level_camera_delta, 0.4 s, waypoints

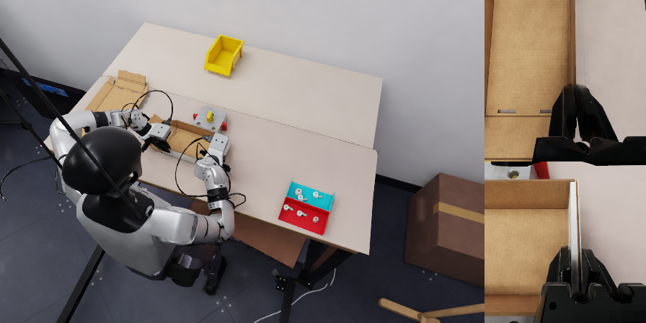R -74 911 549, 22 74 64, 93 3 -36, 9. L -260 897 571, 54 82 -20, -36 1 -93, 3. Camera 937, 0 86 50, 100 0 0

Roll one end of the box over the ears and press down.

R503503497499501498491 L499500499500500500516
